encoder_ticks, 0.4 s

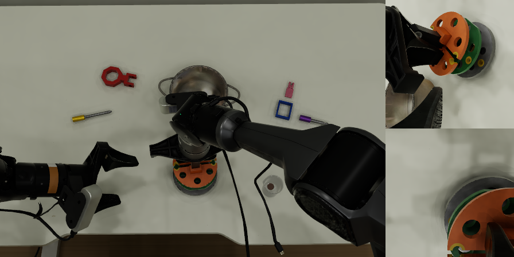R joints 50 125 -79 -4 45 44, 270 2 80, 6 1 -100, 16 -99 0, 24. L joints 2 110 -18 80 -54 60, 203 137 105, 16 -81 -57, -58 39 -72, 92. Camera 6 -3 885, 37 1 -93, 3 -100 0
2621,3470,1145,1997,2563,2548,24,2068,3303,1838,2956,1431,2731,92

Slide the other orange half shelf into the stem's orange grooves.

2663,3428,1241,1870,2454,2694,19,2068,3303,1838,2956,1431,2731,93
